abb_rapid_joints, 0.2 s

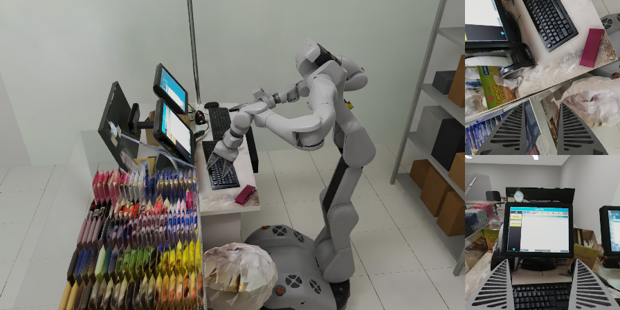R joints -128 3 9 -163 5 -16 6, 335 -263 296, 93 0 -37, 1 -100 3, 119. L joints -51 79 115 -149 -1 46 -51, 450 166 261, 35 -19 -92, -85 35 -40, 65. Camera 526 1632 1351, -8 -82 -56, -99 10 0
T_ROB_R: MoveAbsJ [-128.5,2.7,9.3,-163.2,5.0,-16.5,5.8], vmax, fine, tool0;
T_ROB_R: g_MoveTo 118.8;
T_ROB_L: MoveAbsJ [-50.8,79.1,114.6,-148.7,-1.3,45.5,-51.2], vmax, fine, tool0;
T_ROB_L: g_MoveTo 64.9;

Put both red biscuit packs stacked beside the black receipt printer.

T_ROB_L: MoveAbsJ [-55.0,77.2,110.7,-137.0,-6.6,38.5,-58.6], vmax, fine, tool0;
T_ROB_L: g_MoveTo 66.6;
